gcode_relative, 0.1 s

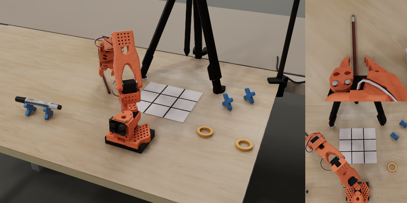R 222 212 33, 37 34 -86, 62 -78 -5, 26. Camera -677 -368 565, 78 36 -51, 42 -91 0

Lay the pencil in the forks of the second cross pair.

G91 G1 X-0.1 Y1.7 Z-2.3 A-0.9 B0.9 C0.2 S25.2
